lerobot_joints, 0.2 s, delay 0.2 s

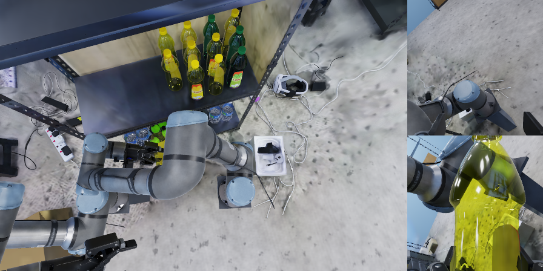R joints -6 -120 -88 -131 89 -120, 171 21 729, -9 -93 -35, -46 36 -81, 68. L joints -190 -45 -105 -70 100 27, -138 19 1138, 4 -77 -64, -83 33 -45, 87. Camera 3 -151 1677, 26 -1 -97, -4 -100 0
{"right_j1.pos": -6.4, "right_j2.pos": -120.1, "right_j3.pos": -88.0, "right_j4.pos": -131.2, "right_j5.pos": 89.4, "right_j6.pos": -120.2, "right_grip.pos": 77, "left_j1.pos": -190.2, "left_j2.pos": -45.1, "left_j3.pos": -104.7, "left_j4.pos": -70.4, "left_j5.pos": 100.1, "left_j6.pos": 27.3, "left_grip.pos": 99}

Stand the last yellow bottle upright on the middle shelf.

{"right_j1.pos": -3.9, "right_j2.pos": -123.0, "right_j3.pos": -78.9, "right_j4.pos": -151.4, "right_j5.pos": 76.4, "right_j6.pos": -140.3, "right_grip.pos": 32, "left_j1.pos": -190.2, "left_j2.pos": -45.1, "left_j3.pos": -104.7, "left_j4.pos": -70.4, "left_j5.pos": 100.1, "left_j6.pos": 27.3, "left_grip.pos": 100}
